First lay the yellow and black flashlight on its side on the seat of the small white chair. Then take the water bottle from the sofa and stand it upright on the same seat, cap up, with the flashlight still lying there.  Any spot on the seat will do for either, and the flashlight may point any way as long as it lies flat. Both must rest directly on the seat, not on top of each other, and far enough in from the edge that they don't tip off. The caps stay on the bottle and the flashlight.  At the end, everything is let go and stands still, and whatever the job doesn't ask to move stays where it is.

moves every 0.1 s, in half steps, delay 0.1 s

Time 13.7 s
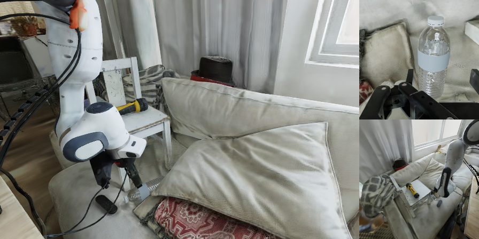C528 R448635382507598517447489584079e439473347

R514498514
R510498510
R506500506
hold
hold
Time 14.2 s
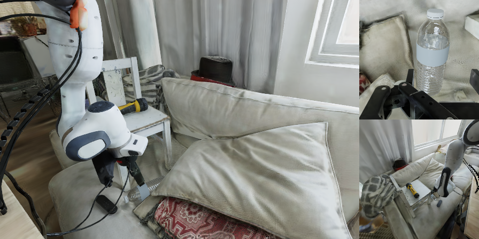C528 R450635384508598518446489583079e438473348

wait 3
R500510502
R502520504
R506548512
R510572516
R513596522
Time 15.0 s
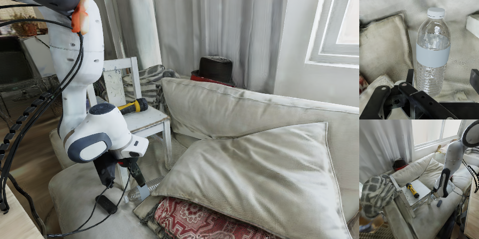C528 R450638385508598518445489583079e438477348

R517612526
R517608526
R515598526
R513580524
R511566522
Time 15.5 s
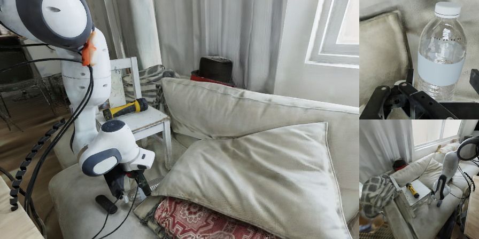C528 R453655387508598518445490583079e436492349

R510548518
R512536510
R508524508
R504514504
R504512502
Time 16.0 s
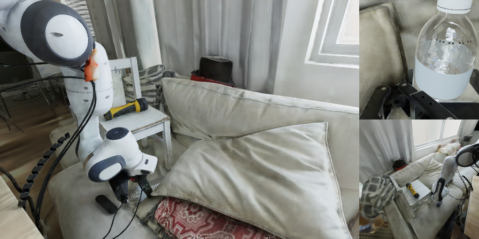C528 R454661390509598519444489582079e434500348

R504510502
R504510502498504502460
R504510502498504502460
R502510500498504502460
R500510502498504504460
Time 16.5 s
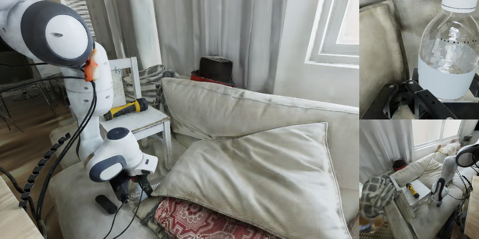C528 R454661390509598518444490582065e434500348

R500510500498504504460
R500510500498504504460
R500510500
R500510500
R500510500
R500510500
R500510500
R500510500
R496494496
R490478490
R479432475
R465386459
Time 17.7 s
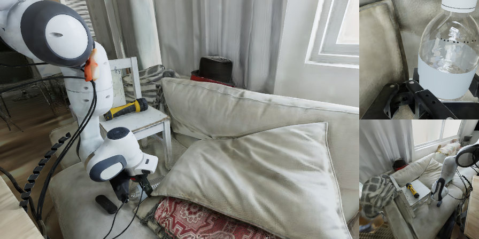C528 R454661390509598518444490582065e435498348

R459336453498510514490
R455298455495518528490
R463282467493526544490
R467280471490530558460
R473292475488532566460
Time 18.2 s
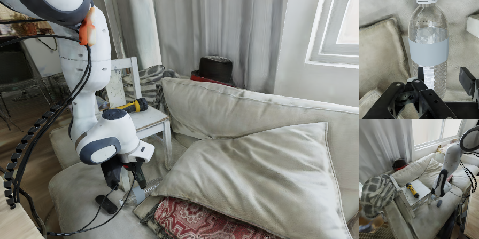C528 R450641387499599516452485586049e441479346

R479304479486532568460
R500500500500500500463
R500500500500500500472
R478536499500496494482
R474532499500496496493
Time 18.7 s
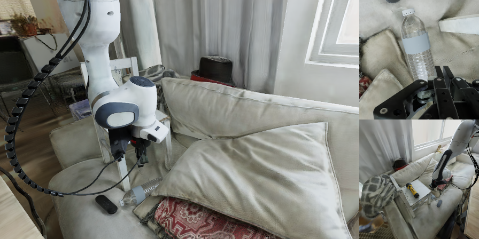C528 R453622387478597513466479592004e449458334

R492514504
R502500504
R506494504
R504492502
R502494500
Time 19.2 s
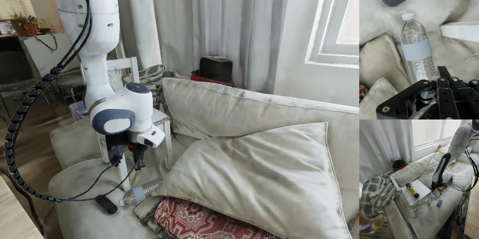C528 R451625387479597513464480591000e448461336

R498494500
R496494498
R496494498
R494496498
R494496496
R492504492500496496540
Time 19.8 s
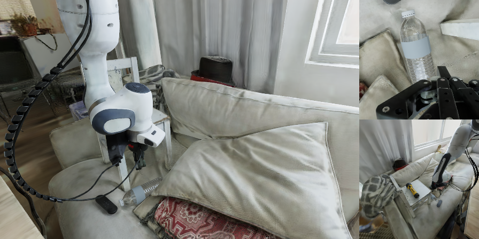C528 R451625387480597514464480591000e448461336

R490512488502494492540
R487528478507484478540
R485546470511476466540
R481556465511474462540
R481562465511474462540
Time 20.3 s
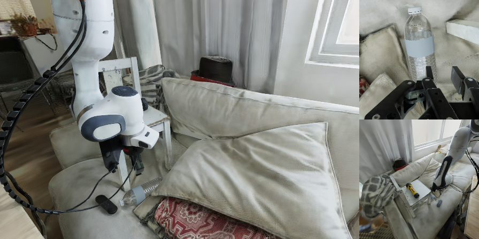C528 R449627385490598517455481587037e447463338

R487554472509480472537
R493546480507486480527
R502532488502492488518
R510520494502496494508
R512512500
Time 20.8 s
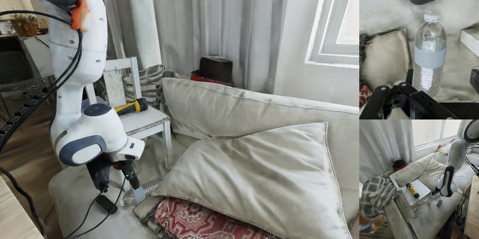C528 R445634380503598521443485581079e444473343

R512510502
R510512502
R510512502
R508512502
R504512502
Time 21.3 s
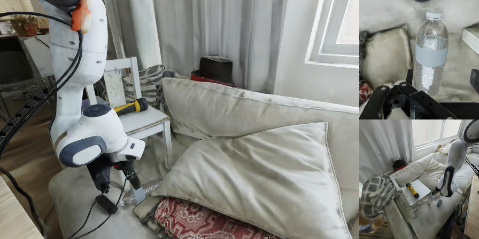C528 R446634380504598521442485580079e444474343

R502510500
R500506500
hold
hold
hold
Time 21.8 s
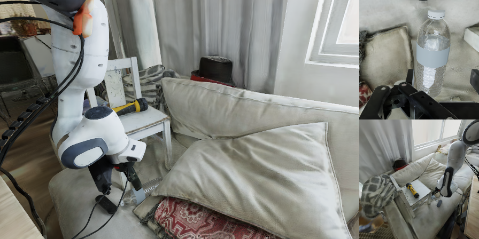C528 R447636380504598521442485580079e444476343

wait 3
R498506502
R500516504
R502544510
R504570514500502500500
R506594518
R507610522500502498500
R507606522
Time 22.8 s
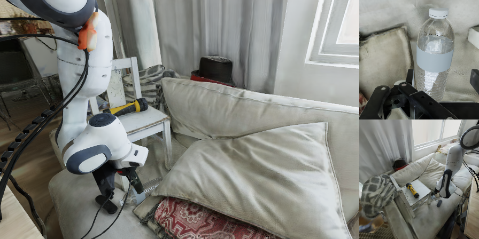C528 R448644381504597522443484581079e444483343

R507596522
R507580520
R508566518
R506548514
R506538510
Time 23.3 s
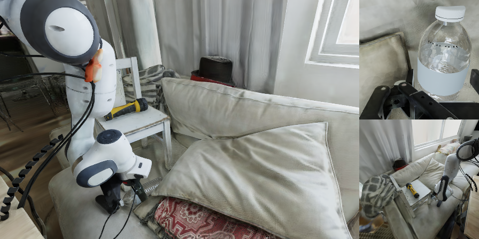C528 R448657384505597523443484581079e442497343

R506526504
R504518502
R504514498
R502510498
R502510498498500500460
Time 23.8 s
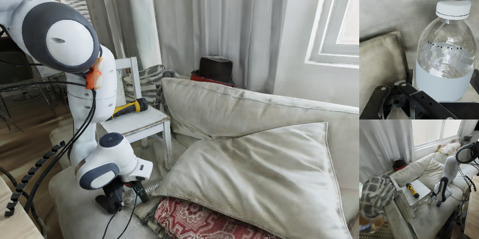C528 R449660386505597523443484581079e441500343

R502508498498500500460
R500506498498502500460
R498504500498502502460
R498504498498502502460
R498504498498502502460
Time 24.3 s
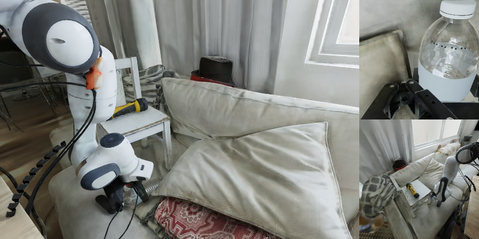C528 R449661385505597523443484580065e441500343

R498504498
R498504498
R498504498
R498504498
R498504498
R498504498
R494488494
R488474488
R477426473
R463380459
R455330453496508514490
R443296445491516530490
R451280457489524546490
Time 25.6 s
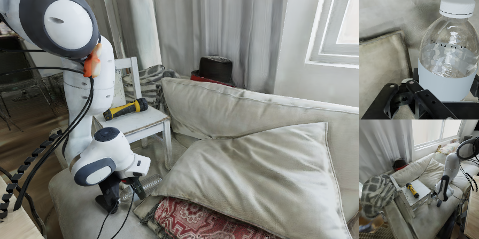C528 R447652383504597522443484581065e443491343

R467276469486528558490
R484280486486532562490
R494286494486532564490
R496298502484532564490
R496308510484534562490
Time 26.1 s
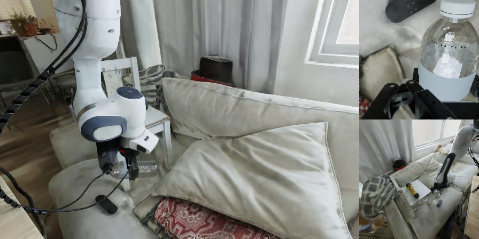C528 R445621382473595516466475591065e454460329

R493316520484534562490
R495322532484534562490
R499324540486534562490
R503326544486536562490
R505328548486536564490
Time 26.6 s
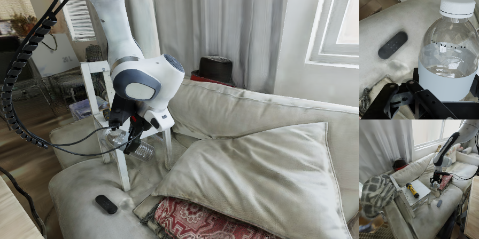C528 R447593385441579515494477597065e455444315

R505330552486536564490
R500336568488536566490
R496344586488536566490
R485370614488536566490
R474396635488536568490
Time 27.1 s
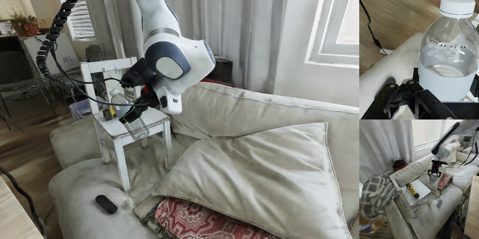C528 R448567393419554524522490597065e457443311

R460434665490530562490
R451462685493526554490
R451492679495516538490
R456508665497510526490
R471516617500506518490
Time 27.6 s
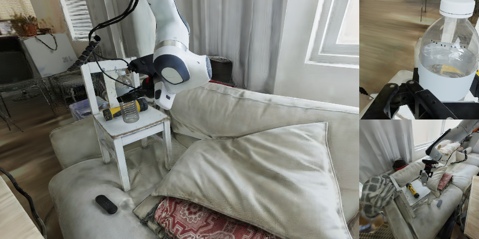C528 R441562419411532534537505593065e460457318

R488516580502506514490
R503514546502508510490
R511512528502508510490
R513506520502506508490
R510504518502506506490
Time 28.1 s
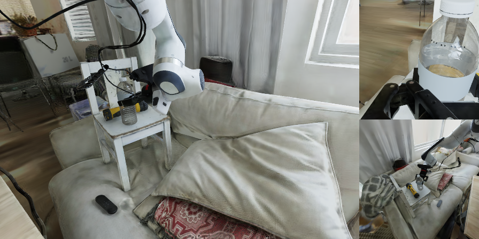C528 R437570429410528534537507593065e459470326

R508504518500506504490
R506504518500506502490
R506504518500506502490
R504504518500506502490
R504504518500506500490
R504504518500506500490
R504504518500506500490
R504504518500506500490
R502502510500502500524
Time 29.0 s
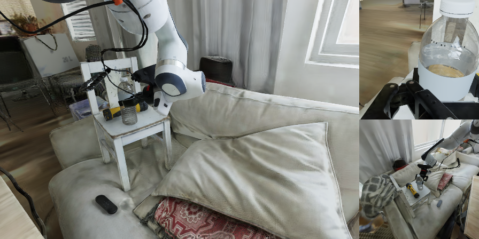C528 R437570429410526534537507593065e459471326

R500498502500500500524
R500498502500500500524
R500496502500500500517
R514494506500502500507
R530492509500506500500
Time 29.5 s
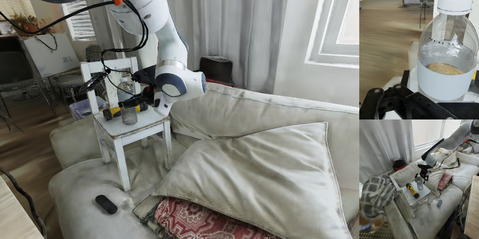C528 R438570428410526534537507593089e459472325

R564478492500504502500
R595464472500502502500
R613454459500500504500
R621452453500498504500
R595462464
